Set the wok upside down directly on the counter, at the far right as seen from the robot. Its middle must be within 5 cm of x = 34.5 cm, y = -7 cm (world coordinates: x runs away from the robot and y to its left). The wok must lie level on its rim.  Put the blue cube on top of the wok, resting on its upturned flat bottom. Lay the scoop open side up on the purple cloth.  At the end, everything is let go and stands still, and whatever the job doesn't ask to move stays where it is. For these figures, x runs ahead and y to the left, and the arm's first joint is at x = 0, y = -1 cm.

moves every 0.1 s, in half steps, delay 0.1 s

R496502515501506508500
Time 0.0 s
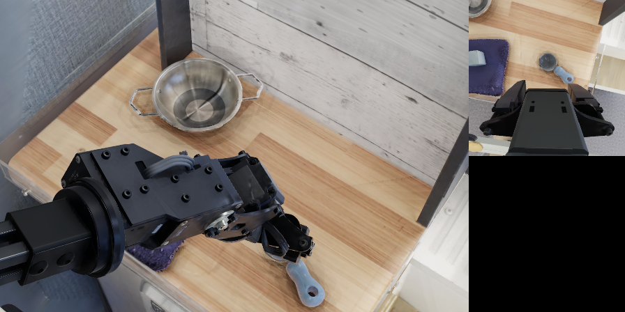C557 R507621309521593531408507539056

R488506528503512518500
R482506553504522528500
R477508573506532538500
R474510579504534538493
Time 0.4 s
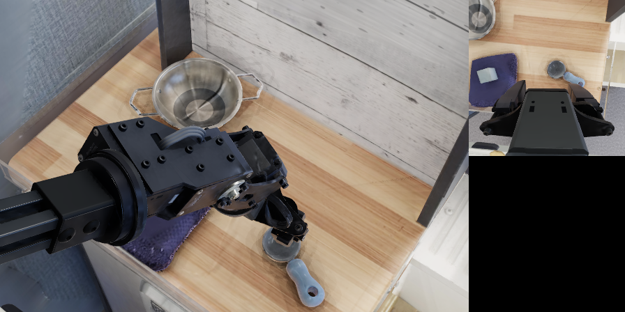C557 R506622316514594533416494553056

R474510579502534538493
R474510579500534538493
R476510579498538537500
R474518581495538533500
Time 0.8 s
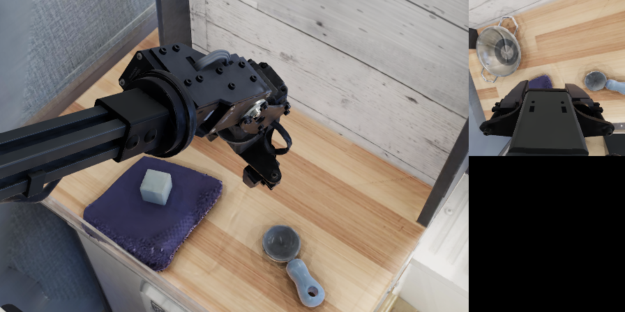C557 R501623332498594534440471575048

R473526581493538533500
R478534552495520521500
R486536525497502507500
R491522508
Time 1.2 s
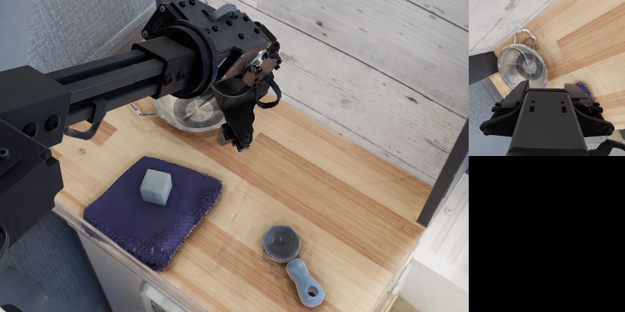C557 R497629345489594534463465586047

R494506501
R494500501
R494500501
hold
R496500501
hold
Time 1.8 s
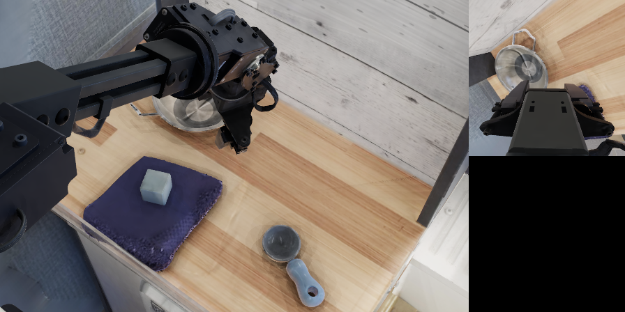C557 R497631346488594533463465586047

hold
hold
R498510502500500500494
R497520507500500500494
R493536509500498500492
